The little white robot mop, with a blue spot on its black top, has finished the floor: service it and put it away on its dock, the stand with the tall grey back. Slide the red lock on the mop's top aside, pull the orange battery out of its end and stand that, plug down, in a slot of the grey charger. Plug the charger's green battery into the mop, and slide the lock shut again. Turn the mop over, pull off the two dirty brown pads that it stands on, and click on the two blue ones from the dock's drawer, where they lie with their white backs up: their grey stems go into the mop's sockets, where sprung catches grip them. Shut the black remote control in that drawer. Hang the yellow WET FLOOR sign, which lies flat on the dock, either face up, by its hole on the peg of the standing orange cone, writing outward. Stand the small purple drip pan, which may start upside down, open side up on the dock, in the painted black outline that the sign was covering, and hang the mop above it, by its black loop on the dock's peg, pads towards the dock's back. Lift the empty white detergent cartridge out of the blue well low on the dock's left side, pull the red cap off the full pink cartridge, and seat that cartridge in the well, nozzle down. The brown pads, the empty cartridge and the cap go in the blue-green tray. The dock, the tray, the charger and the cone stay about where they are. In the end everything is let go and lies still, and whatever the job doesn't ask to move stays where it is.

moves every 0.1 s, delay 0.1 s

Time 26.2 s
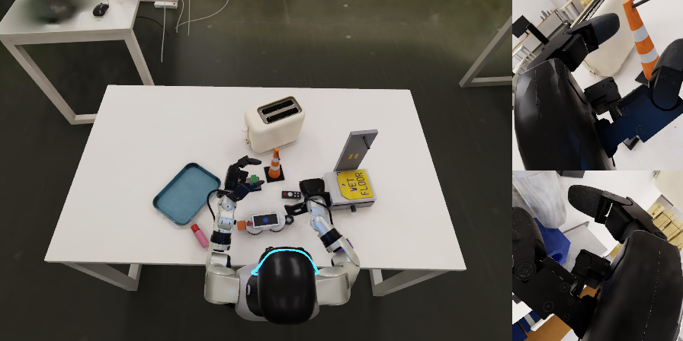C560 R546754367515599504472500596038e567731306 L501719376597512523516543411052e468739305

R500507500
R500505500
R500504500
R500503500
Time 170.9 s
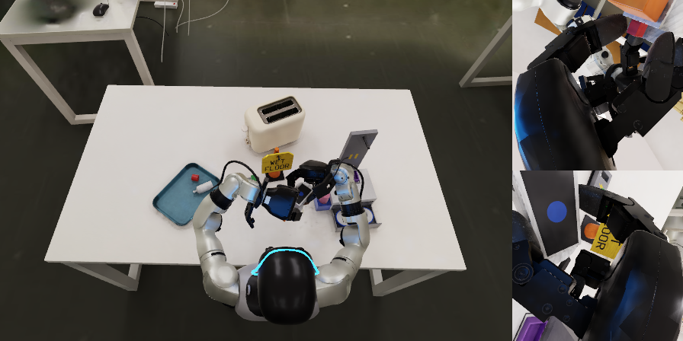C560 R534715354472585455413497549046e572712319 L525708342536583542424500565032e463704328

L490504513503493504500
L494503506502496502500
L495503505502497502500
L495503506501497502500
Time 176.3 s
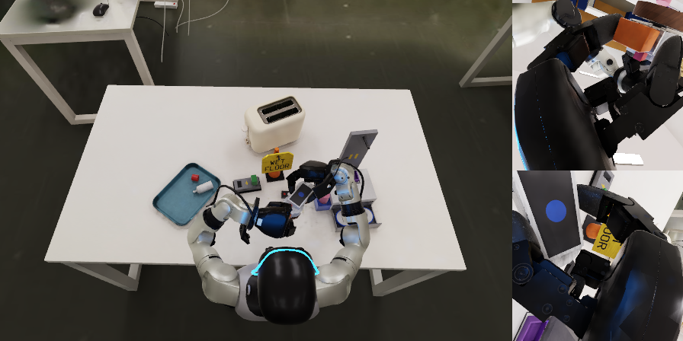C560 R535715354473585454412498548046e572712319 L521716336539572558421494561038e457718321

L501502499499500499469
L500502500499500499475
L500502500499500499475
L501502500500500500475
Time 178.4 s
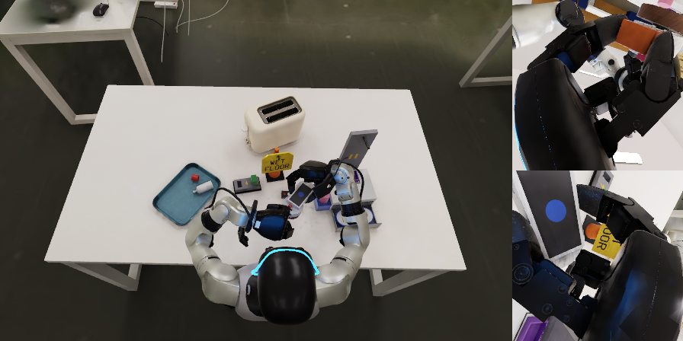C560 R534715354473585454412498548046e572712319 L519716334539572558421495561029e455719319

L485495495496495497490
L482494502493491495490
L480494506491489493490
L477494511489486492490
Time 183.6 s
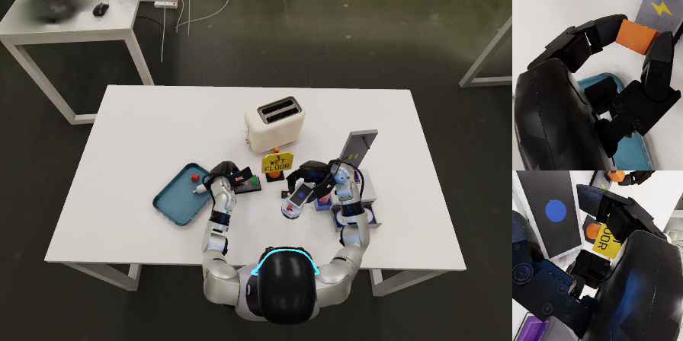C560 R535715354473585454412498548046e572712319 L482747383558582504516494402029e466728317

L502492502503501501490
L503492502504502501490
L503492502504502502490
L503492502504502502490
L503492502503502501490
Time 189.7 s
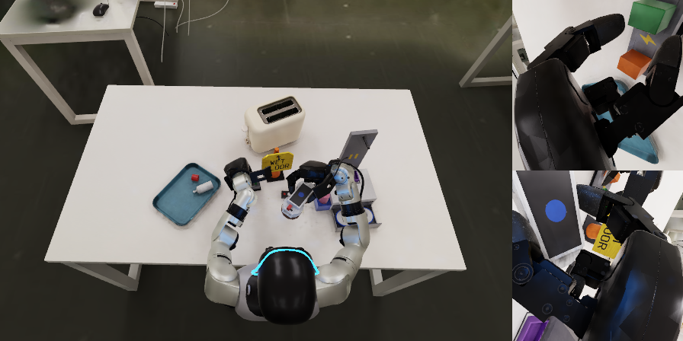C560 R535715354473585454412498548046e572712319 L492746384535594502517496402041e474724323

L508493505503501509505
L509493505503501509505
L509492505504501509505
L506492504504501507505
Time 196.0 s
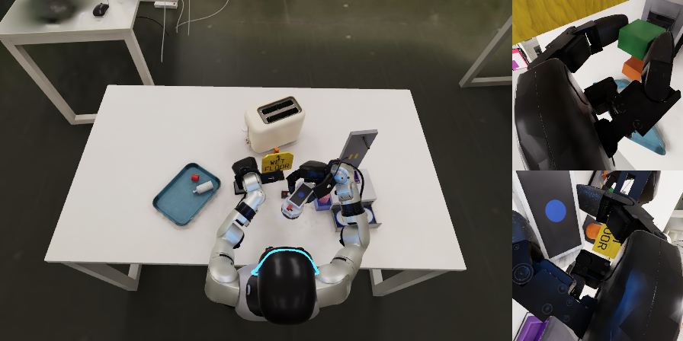C560 R535715354473585454412498548046e572712319 L495744384522598505514502401029e477722324

L491477488513514507490
L491476485515516508490
L491476484515517508490
L493475484516518508490
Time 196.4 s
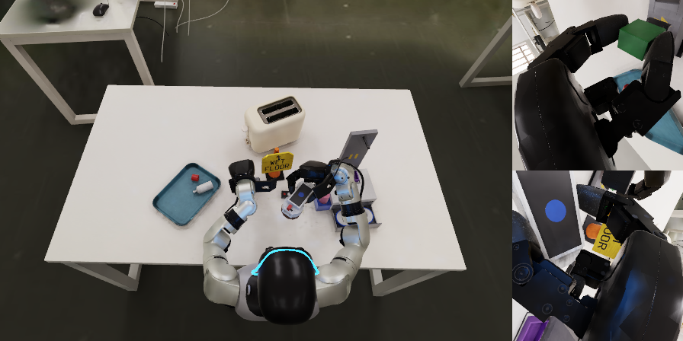C560 R535715354473585454412498548046e572712319 L492738380515598514496515401029e467725320

L492476484516518508490
L491477485516517508490
L494476485515518507490
L496479485515517507490
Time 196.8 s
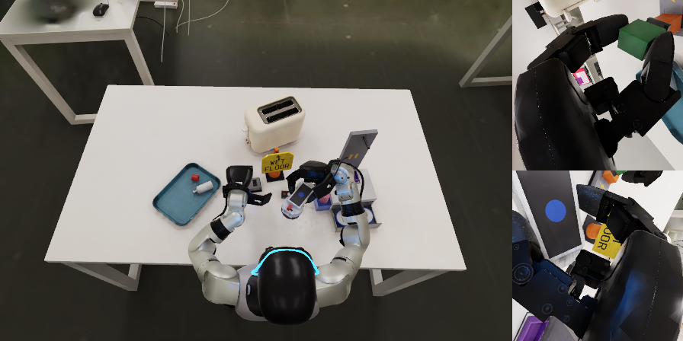C560 R535715354473585454412498548046e572712319 L489732374509596527473529408029e456726314

L499481484515517506490
L501483484515517506490
L503483484515517506490
L504484484515517507490
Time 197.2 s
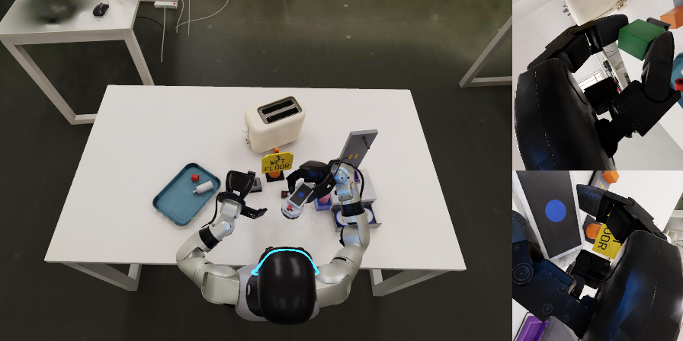C560 R535715354473585454412498548046e572712319 L489728368508591540451538422029e448726308

L503485484515517507490
L503485484515517507490
L503486484515517506490
L503486484515517506490
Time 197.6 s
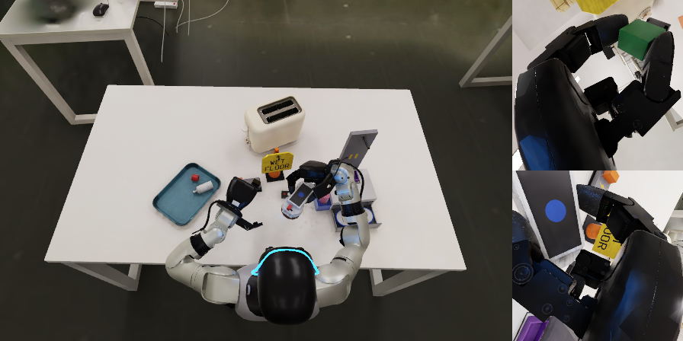C560 R535715354473585454412498548046e572712319 L492724361509584553432544442029e442723302

L503486484514517506490
L503485484514517507490
L503486484514517507490
L503487484514516507490
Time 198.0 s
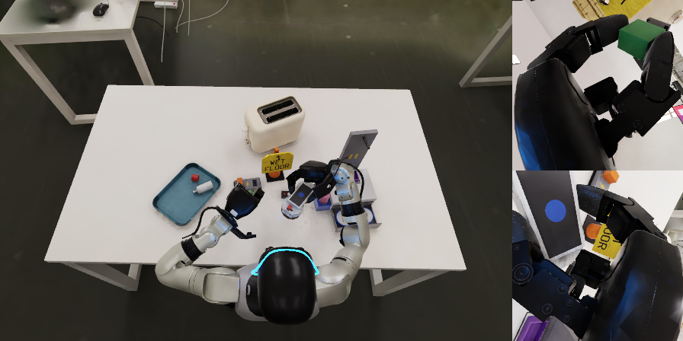C560 R535715354473585454412498548046e572712319 L494720355514576563417544465029e437718297

L503487484514517506490
L503487484515517507490
L502487484515517507490
L503488484515516508490
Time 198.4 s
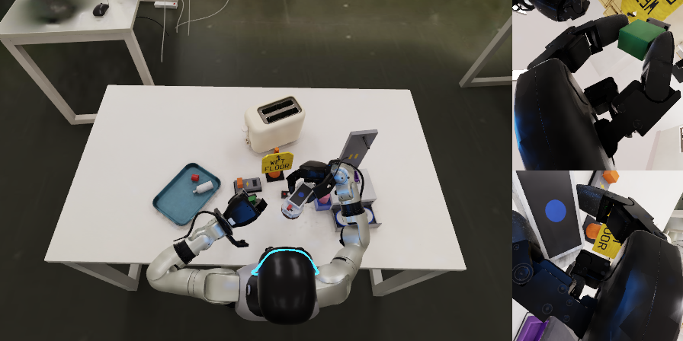C560 R535715354473585454412498548046e572712319 L496717348523568570409540490029e434713293

L503489484514516508490
L507491484514516508490
L509493485514516507490e499498499
L513495484514516508490e501504503
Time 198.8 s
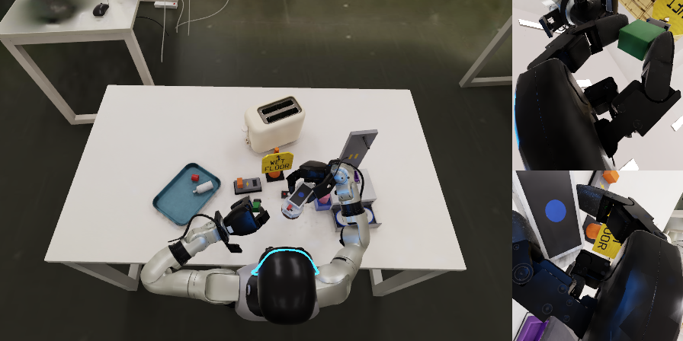C560 R535715354473585454412498548046e572712319 L499714342532558575406531516029e432709292

L514496485514516508490
L516498484514517508490
L516501484513516508490
L516502484512516508490
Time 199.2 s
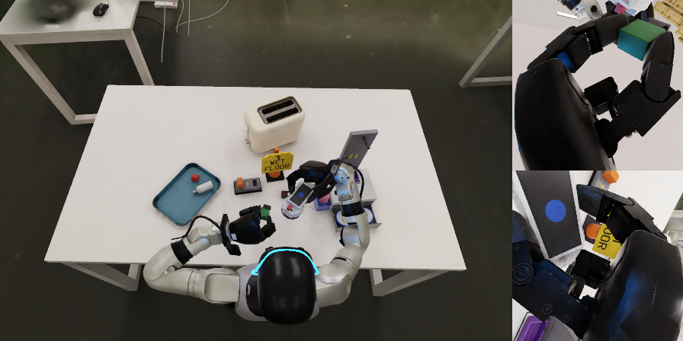C560 R535715354473585454412498548046e572712319 L506713335543548576410517540029e433710294

L515502486511514507490
L510502491507510505490
L508502495505507504490
L508502498504506504490
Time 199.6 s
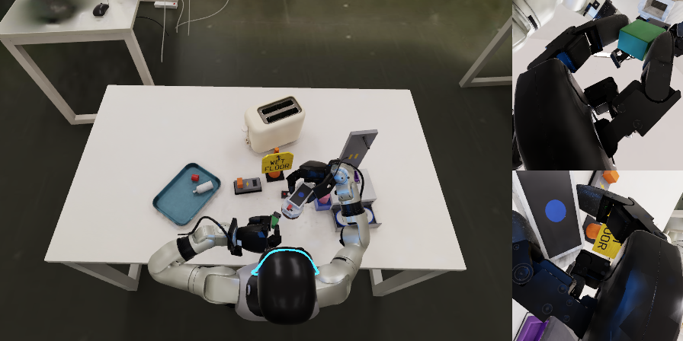C560 R535715354473585454412498548046e572712319 L512713329553542574418504556029e435711299

L508501499504505503490
L504502501502503502490
L503502504501501501490
L504501506501501501490
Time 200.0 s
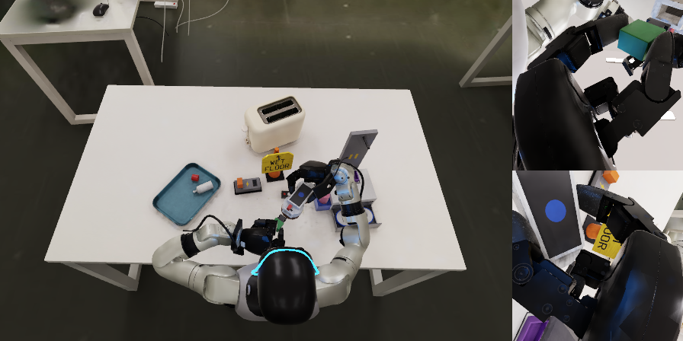C560 R535715354473585454412498548046e572712319 L515714327557540572422498563029e437712303

L504501507
L502502509
L501501509
L500500508
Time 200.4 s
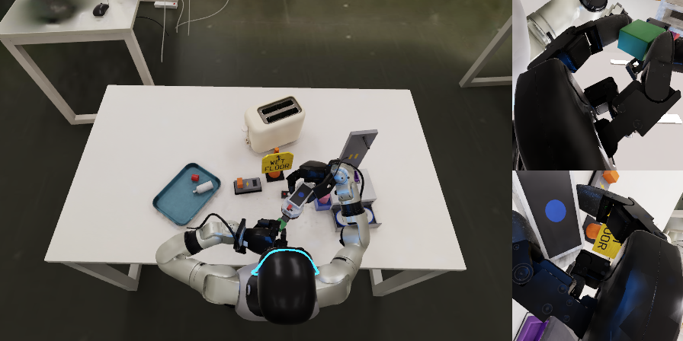C560 R535715354473585454412498548046e572712319 L517714327558540571424496565029e439713305

L498499507e502505501
L497499506
L497498506
L497498506
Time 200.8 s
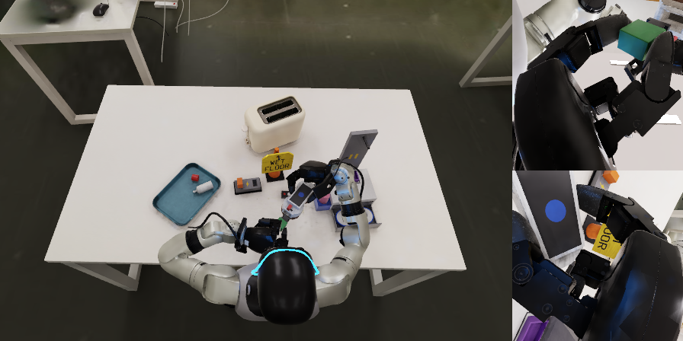C560 R535715354473585454412498548046e572712319 L517715328558540571424496565029e440714306

L498498506
L498498506
L498498505
L497498506
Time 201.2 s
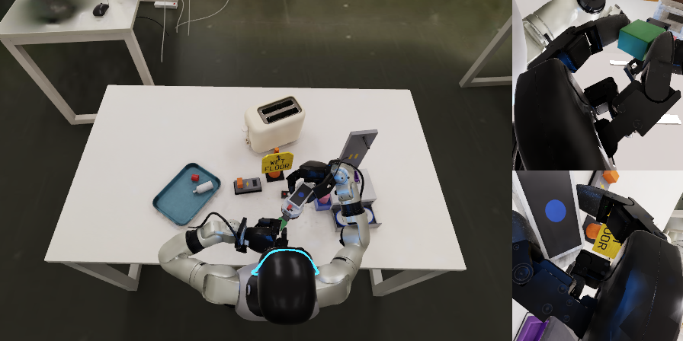C560 R535715354473585454412498548046e572712319 L517715328558540571424496565029e440715306

L497498505
L497498505
L497498505
L497498505
L498498505
L498499505
L499499503
L499499502
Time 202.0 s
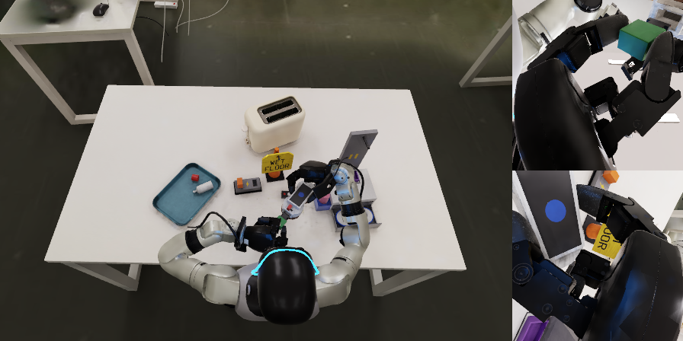C560 R535715354473585454412498548046e572712319 L517714329557540572423496564029e440715306

L499499502
L499499502
L499499502
L499500502
L499500502
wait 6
L501501500501500500490
L502503500502500499490
L502504500503499499490
L503504499503499499490
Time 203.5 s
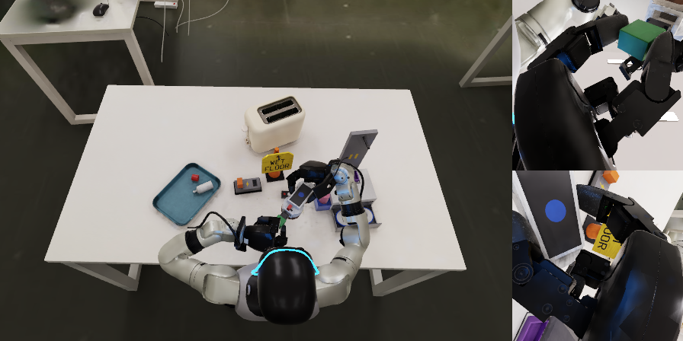C560 R535715354473585454412498548046e572712319 L517715330556539573422496563029e440715306

L503502498
L503500498
L502500498
L502499498
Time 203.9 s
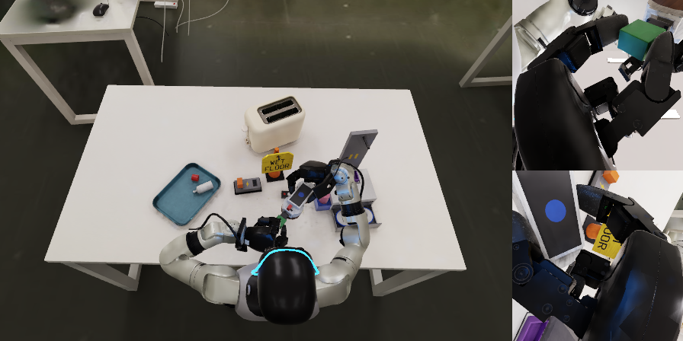C560 R535715354473585454412498548046e572712319 L517716330555538574421495561029e440717305

L503499500
L505500501
L505500503
L505501504
L505502505
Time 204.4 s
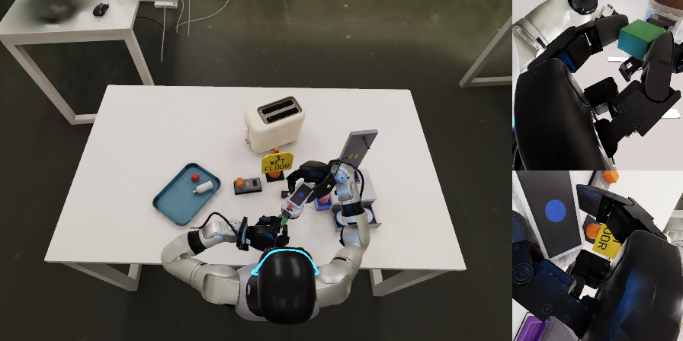C560 R535715354473585454412498548046e572712319 L518716331556537574422495562029e441717306

L505502505
L505501506
L506501506
L505501504
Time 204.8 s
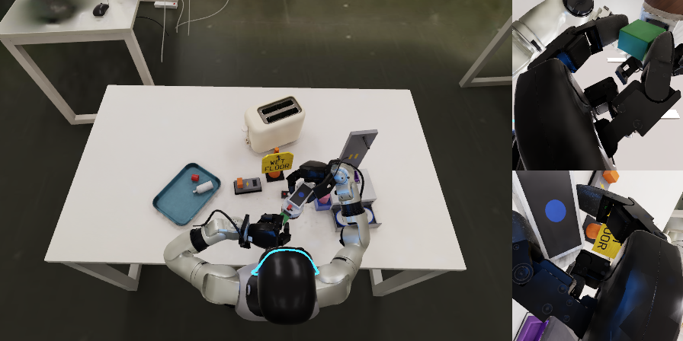C560 R535715354473585454412498548046e572712319 L520716333556537574421495562029e443718308

L505501504
L505501504
L504500503
L503500501
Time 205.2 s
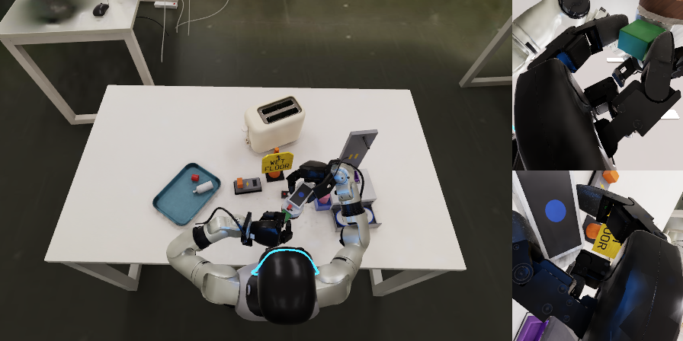C560 R535715354473585454412498548046e572712319 L521717335556537574421495562029e444718310

hold
hold
hold
hold
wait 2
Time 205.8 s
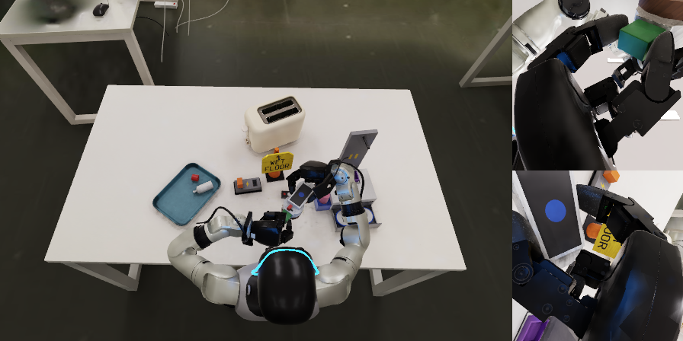C560 R535715354474585454412499548046e572712319 L521717335556538574422495562029e445718310

hold
L500499500501500499520
L500499500501500499520
L499498498500500499516
L498498496500500500510
L495497493499500500507
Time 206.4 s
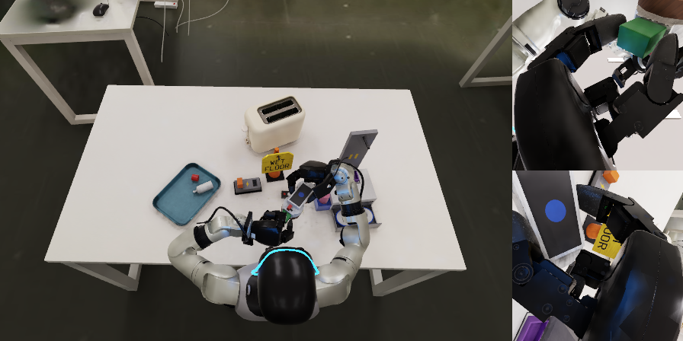C560 R535715354473585454412499548046e572712319 L521717335556536575421494562036e444718310

L493495490499500501506
L494490491495500503500
L497486492493500504500
L501483498488500508496
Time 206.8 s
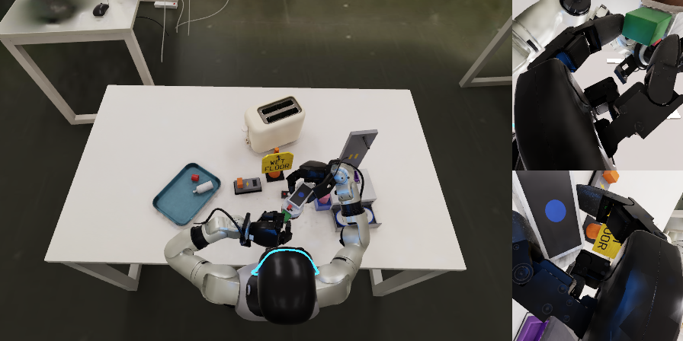C560 R535715354473585454412498548046e572712319 L520714333554538575421493561038e443715311

L504482502485499510500
L506487508481497513495
L507493510479496514500
L506499509481497512494
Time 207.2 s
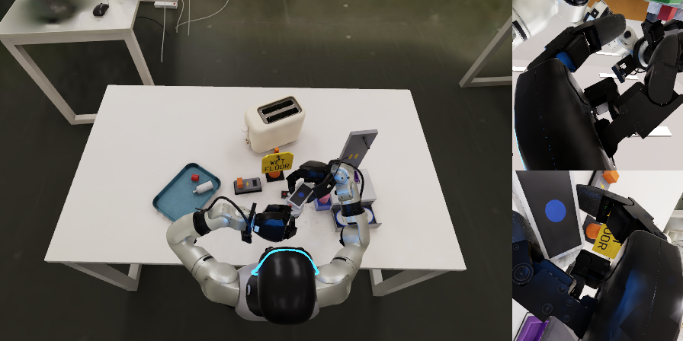C560 R535715354473585454412498548046e572712319 L522707335547553570421491561037e447705318

L504503508484497509495
L503505506487498507500
L502503505491498506500
L502501504493499504500
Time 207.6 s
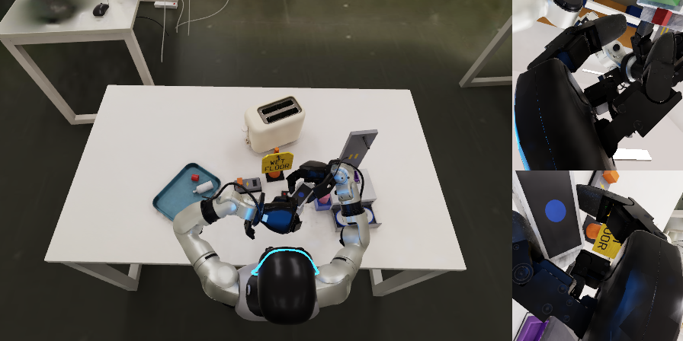C560 R535715354473585454412498548046e572712319 L525708338538569562421491560033e452699323

L501500502495499502500
L500499501496500501500
hold
L499498500
